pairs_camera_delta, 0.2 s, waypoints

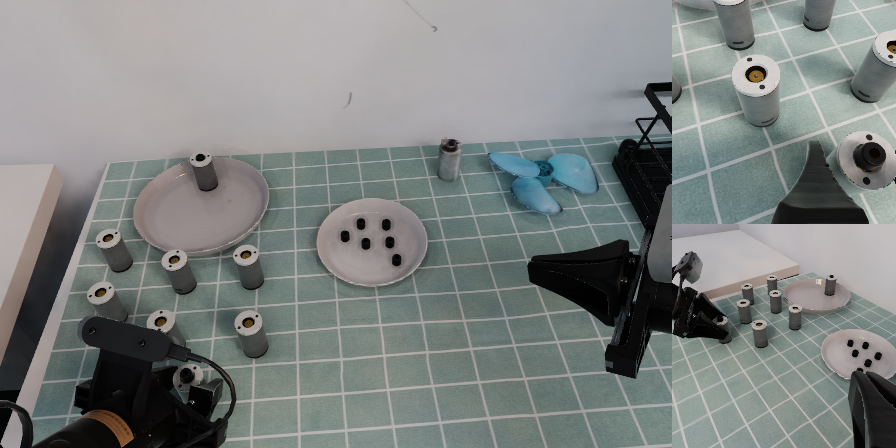R 172 38 459, -80 -12 59, 51 -65 56, 0. L -148 163 573, 26 -8 96, 95 19 -24, 43. Camera 566, -5 -67 -74

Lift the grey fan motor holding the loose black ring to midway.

R: position x=+0 y=+0 z=+0 rotation rx=+0.0 ry=+0.0 rz=+0.0 | L: position x=-1 y=+3 z=+2 rotation rx=+1.8 ry=+0.2 rz=-0.4 grip=+1
